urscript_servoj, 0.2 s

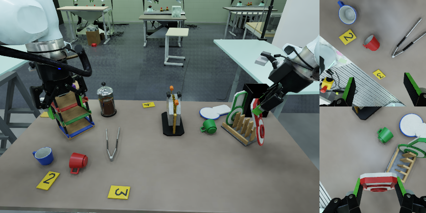R joints 32 -41 -28 -151 2 131 -47, 419 -331 214, 25 36 -90, 83 -55 1, 64. L joints 4 -30 -16 -135 -11 102 -57, 363 294 225, -10 -4 -99, 79 -62 -6, 88. Camera -94 1 563, 83 1 -57, 1 -100 1
servoj([0.5626, -0.7073, -0.4974, -2.6270, 0.0287, 2.2819, -0.8276]) # right
rq_move(72) # right
servoj([0.0613, -0.5179, -0.2854, -2.3630, -0.1860, 1.7809, -0.9913]) # left
rq_move(3) # left

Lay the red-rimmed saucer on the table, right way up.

servoj([0.6178, -0.6284, -0.4399, -2.5872, -0.0430, 2.1574, -0.8919]) # right
rq_move(186) # right
servoj([0.0970, -0.4910, -0.2368, -2.4679, -0.3040, 1.8486, -1.0795]) # left
rq_move(25) # left
